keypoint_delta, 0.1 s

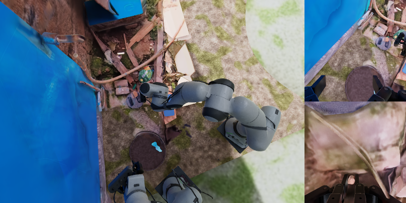R 49 1421 238, 26 97 3, -12 0 99, 17. L -124 928 -210, -30 88 36, 73 -3 69, 88. Camera 1429, 0 99 13, 100 0 0

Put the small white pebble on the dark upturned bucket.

R489458497498500515502500482
